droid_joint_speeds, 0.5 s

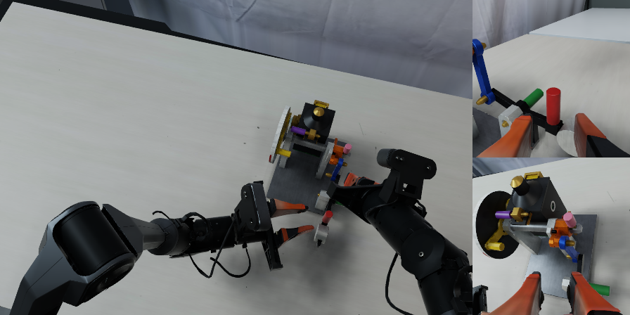R joints 13 87 -53 41 20 -20, 389 -158 199, 65 36 -67, 12 -92 -38, 22. L joints -30 128 -52 32 -64 -10, 342 -88 90, 42 -89 -16, -91 -42 -2, 31. Camera 68 -32 895, 41 10 -91, 25 -97 0

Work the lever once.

[0.00, 0.00, 0.00, -0.01, 0.00, 0.01, 0.78, 0.00, 0.00, 0.00, 0.00, 0.00, 0.00, 0.68]
